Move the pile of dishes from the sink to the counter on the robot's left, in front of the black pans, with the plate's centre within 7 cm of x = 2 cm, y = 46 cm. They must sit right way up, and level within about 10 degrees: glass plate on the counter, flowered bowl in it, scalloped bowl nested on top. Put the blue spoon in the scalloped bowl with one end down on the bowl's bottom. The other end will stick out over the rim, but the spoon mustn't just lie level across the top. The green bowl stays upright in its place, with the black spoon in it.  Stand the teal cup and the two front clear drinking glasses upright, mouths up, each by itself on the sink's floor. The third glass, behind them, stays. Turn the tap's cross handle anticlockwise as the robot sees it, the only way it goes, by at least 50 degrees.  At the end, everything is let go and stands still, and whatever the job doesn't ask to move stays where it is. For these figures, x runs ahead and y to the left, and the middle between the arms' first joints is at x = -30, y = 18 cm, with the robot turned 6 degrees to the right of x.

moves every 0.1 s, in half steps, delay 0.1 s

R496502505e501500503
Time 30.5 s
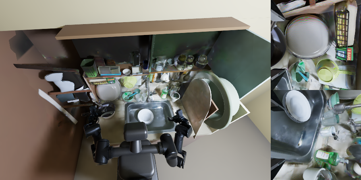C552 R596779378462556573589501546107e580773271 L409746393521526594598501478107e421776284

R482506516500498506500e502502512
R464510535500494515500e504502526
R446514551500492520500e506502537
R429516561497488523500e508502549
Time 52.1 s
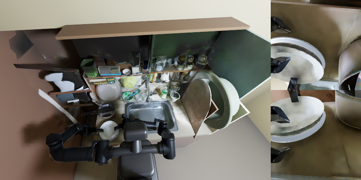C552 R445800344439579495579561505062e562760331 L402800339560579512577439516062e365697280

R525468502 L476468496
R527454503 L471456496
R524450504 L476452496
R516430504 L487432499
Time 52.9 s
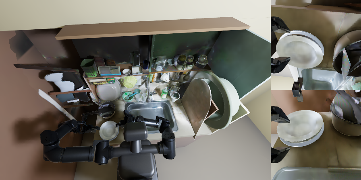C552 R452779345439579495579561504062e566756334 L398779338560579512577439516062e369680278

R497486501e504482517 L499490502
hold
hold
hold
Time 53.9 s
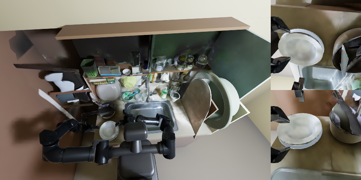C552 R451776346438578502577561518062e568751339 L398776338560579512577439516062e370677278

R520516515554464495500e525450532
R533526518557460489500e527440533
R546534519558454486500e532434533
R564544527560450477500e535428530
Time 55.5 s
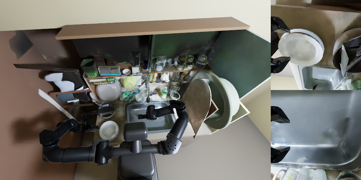C552 R537795388499586551493450586062e594701346 L398776338560579512577439516062e370677278

R547480522508502486500e507484494
R518492510504500495500e503492497
R505498504
hold
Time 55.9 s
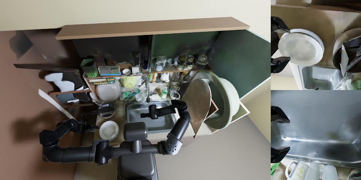C552 R545792392507584554489447584062e596698345 L398776338560579512577439516062e370677278

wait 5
L518498514506506502500
L536496528511512505500
L550492541515518506493
L555492545517520507493
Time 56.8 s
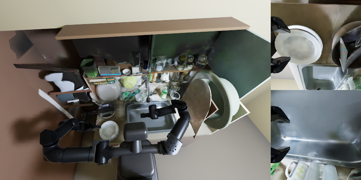C552 R545792392507584554489446584062e596698345 L403776342559580513580440508061e369679278

L553492540515518506500
L553494538515518506495
L556494541515520506500
L555492540515520506500
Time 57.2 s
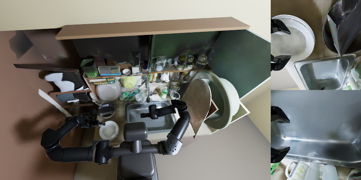C552 R545792392507584555489446584062e596698345 L413774351556582514583445491053e367685281

L556492543516518504500
L558494542516520504500
L554500536514518508500
L554502532513520510493
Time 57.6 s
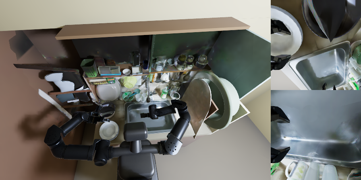C552 R545792392507584555489446584062e596698345 L425772361554582517583451473052e368689289

L555502534512520507493
L553500533511520509495
L553500533513520510500
L555498539514520508500
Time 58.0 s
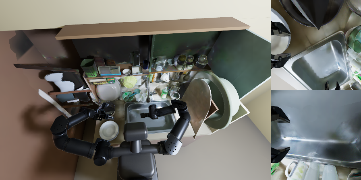C552 R545792392507584555489446584062e596698345 L436771369551584519581460457045e373680301

L552498535514520508500
L551500539514520508500
L554500542514520508500
L550502541514518508500
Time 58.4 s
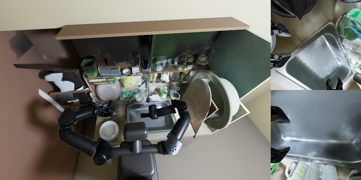C552 R545792392507584555489446584062e596698345 L446770377550584521575470441045e381675312

L549504543514518508500
L550506547516520509500
L547504542514518508500
L547508542514518508500
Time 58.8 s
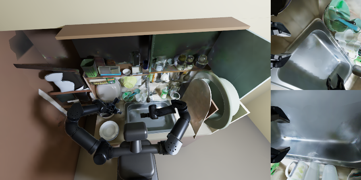C552 R545792392507584555489446584062e596698345 L457770386548585524568482429045e389672322

L548512551516520509500
L544512545514518508500
L542514544515518506500
L546514550517520507500
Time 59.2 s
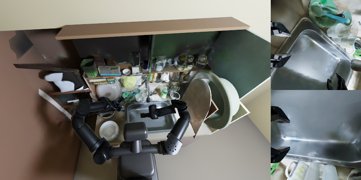C552 R545792392507584555489446584062e596698345 L466772396546585527558494419045e399672330

L542514544512518507500
L544514545512518507500
L545516552516520509500
L541516546515518506500
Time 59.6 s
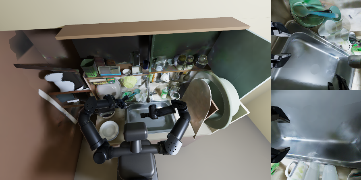C552 R545792393507584555489446584062e596698345 L474774406545584530546507411045e408674338

L541516546515518506500
L544516551516520509500
L544514545514518508500
L544516545515518506500
